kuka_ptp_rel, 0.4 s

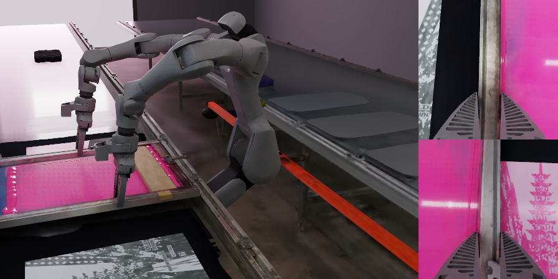R joints 10 -64 -88 -80 121 -66 -35, 419 -378 76, 20 1 -98, 4 -100 0, 44. L joints -41 42 135 -112 -162 15 51, 338 151 76, 16 0 -99, 4 -100 0, 45. Base. Camera 542 1641 833, -32 -88 -34, -94 34 0

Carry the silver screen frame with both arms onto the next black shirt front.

R: GRIP(0.0)
L: GRIP(0.5)
SET_base({forward 0.3, left 19.4, turn_left 0.00})
